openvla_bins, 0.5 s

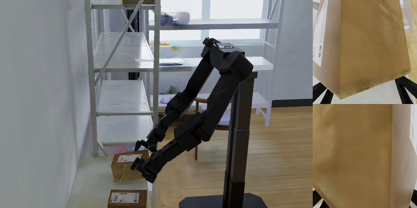R -88 305 1932, -58 80 -14, -78 -60 -21, 89. L -86 361 1787, -45 39 81, 79 59 15, 92. Camera 1030, 0 -94 -34

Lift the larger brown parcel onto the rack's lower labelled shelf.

127 128 131 128 129 127 227 127 128 127 129 127 127 235
